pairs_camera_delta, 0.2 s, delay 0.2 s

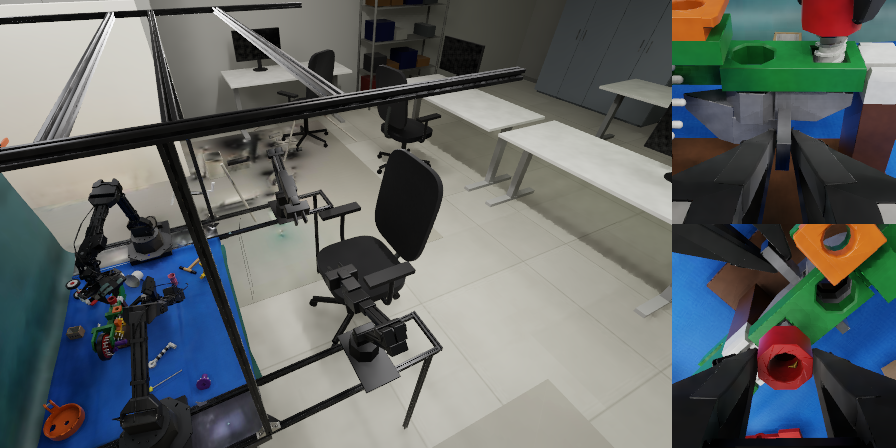R -877 292 1284, 1 78 63, -44 57 -69, 27. L -835 353 1319, -94 30 -14, -30 -60 74, 7. Camera 1182, 0 -77 -63

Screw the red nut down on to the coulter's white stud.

R: position x=+0 y=-6 z=-5 rotation rx=+0.1 ry=+0.3 rz=+0.3 grip=-27 | L: position x=+0 y=-1 z=-1 rotation rx=+0.1 ry=-0.5 rz=+0.1 grip=-7
